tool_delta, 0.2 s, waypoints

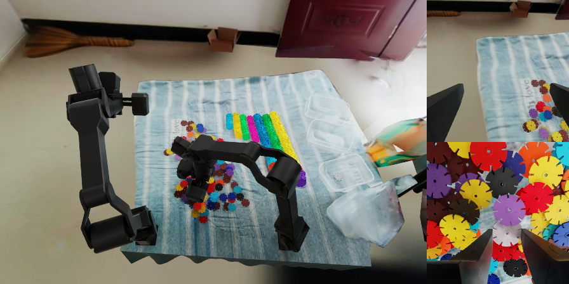R -36 839 370, -1 100 -1, 30 1 95, 25. L -272 562 525, 5 63 78, 100 -1 -5, 86. Camera 862, 0 83 55, 100 0 0

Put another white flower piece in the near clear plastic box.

R499500497499500500496 L500500500
